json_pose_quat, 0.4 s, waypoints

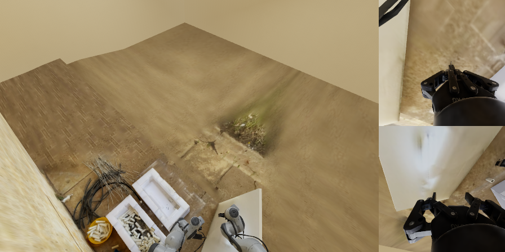R 475 -281 217, 17 -1 -99, 8 100 0, 88. L 421 3 35, 1 -1 -100, 19 98 0, 3. Camera 81 79 2026, 63 -5 -78, -7 -100 0
{"right": {"position": [0.475, -0.281, 0.217], "rotation": [0.083, 0.039, 0.996, -0.003], "gripper": 0.088}, "left": {"position": [0.421, 0.003, 0.035], "rotation": [0.003, 0.095, 0.995, -0.002], "gripper": 0.003}}

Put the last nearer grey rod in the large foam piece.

{"right": {"gripper": 0.087}, "left": {"position": [0.464, 0.057, 0.175], "rotation": [0.000, 0.086, 0.996, -0.002], "gripper": 0.000}}
